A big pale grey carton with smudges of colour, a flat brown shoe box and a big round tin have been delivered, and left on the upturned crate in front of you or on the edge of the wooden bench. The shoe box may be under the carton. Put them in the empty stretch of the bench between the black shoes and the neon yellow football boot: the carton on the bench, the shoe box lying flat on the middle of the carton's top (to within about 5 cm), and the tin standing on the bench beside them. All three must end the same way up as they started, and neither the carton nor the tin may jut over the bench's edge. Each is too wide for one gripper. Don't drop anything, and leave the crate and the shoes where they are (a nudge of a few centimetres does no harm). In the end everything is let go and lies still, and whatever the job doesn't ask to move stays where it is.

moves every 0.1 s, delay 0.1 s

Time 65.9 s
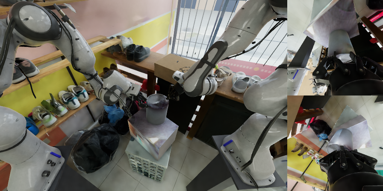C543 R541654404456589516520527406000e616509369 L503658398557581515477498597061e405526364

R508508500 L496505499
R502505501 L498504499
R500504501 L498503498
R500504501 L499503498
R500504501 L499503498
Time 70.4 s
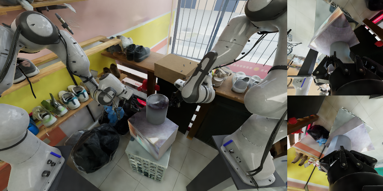C543 R545669403458590514508519402000e615522382 L491671398554584505491499600061e395534372

hold
R501500498
R501500497
R501500497
R496500497
R492499497
R490498497
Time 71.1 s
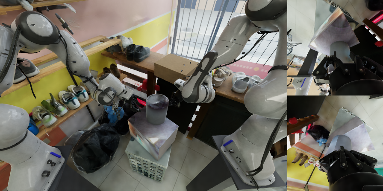C543 R545669403458590515508520402000e615521381 L491671398554584505491499600061e395534372

R491498499
R487495499
R483493498
R483493499
R484493499
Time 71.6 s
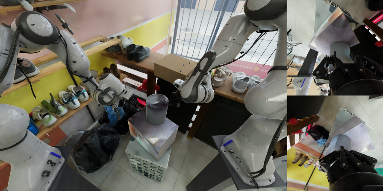C543 R544669403459590515507519402000e613520380 L491671398554584505491499600061e395534372

R485494499
R486495499
R486496499
R486496499
R487496499
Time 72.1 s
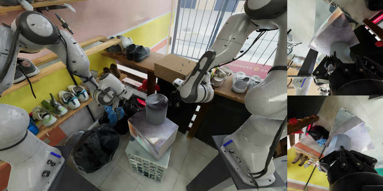C543 R543668403460590515507519402000e612519379 L491671398554584505491499600061e395534372

R488497499
R489498499
R489499499
R490499499
R491500499
